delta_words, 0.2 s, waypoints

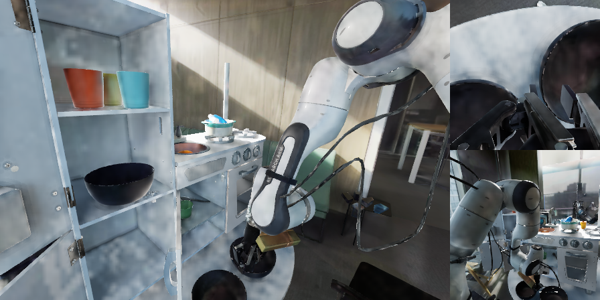R 93 533 506, -16 98 -9, -88 -18 -44, 32. Camera 643, 1 27 96, 100 -4 0

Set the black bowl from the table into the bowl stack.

R left 6 down 39 away 1 tipaway 0 open 1
